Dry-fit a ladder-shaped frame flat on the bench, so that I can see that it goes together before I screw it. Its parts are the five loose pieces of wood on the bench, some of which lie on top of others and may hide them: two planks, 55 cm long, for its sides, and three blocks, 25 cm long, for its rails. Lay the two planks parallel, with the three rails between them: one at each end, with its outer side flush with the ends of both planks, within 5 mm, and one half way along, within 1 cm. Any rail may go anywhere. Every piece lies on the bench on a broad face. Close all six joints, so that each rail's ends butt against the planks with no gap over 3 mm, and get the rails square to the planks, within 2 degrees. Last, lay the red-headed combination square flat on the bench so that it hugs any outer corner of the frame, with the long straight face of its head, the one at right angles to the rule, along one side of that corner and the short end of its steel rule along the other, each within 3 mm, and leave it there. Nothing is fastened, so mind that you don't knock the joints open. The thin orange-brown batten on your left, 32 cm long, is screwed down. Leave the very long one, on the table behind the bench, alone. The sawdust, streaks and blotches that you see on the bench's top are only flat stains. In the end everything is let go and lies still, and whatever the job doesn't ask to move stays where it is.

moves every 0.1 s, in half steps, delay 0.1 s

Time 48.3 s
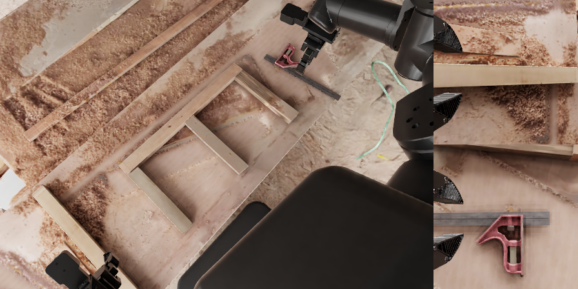C572 R574723394500600500556500583042e592611331 L419718233461588527567506574057e492651159

R500520500 L500518500
R500540500 L500538500
R498556496 L503560497
R500558500 L504572496e480494486
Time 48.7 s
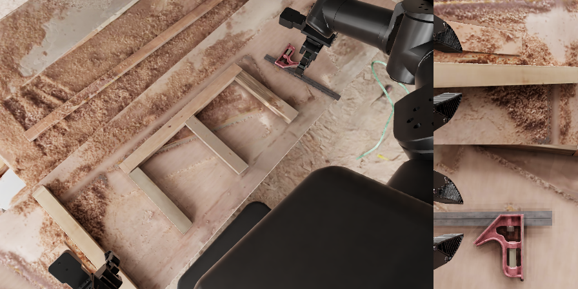C572 R574726394500600500556500583042e590614331 L419721234461588528566506574057e491650158

R500544500499500501486 L506562494e478494488
R500528500499500501486 L503548494
R503512503501502499462 L501522501497502500467
R500504500500502500468 L500506500497502500467
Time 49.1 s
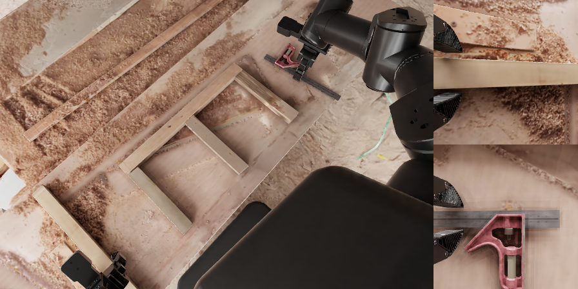C572 R574736394500600500556500583027e580620330 L420734233461588527567506574053e489650156

R499500501500500500477 L496498502500500500475
R499500501500500500477 L497498503501500501484
R499500501500500500477 L497498503501500501484
L499498501500500500484
